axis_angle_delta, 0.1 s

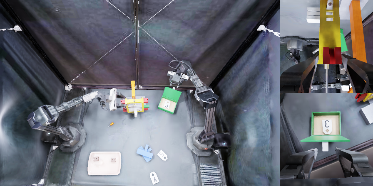R 381 -281 152, -39 14 -91, 37 93 -2, 42. L 217 76 198, 7 -77 -64, 100 9 0, 42. Camera -241 -32 1236, 45 1 -89, 2 -100 0

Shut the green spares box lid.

right position: 0.7 -0.2 0.1; rotation: 0.93 0.01 0.38 0.9; gripper: 4.2
left gripper: 0.0
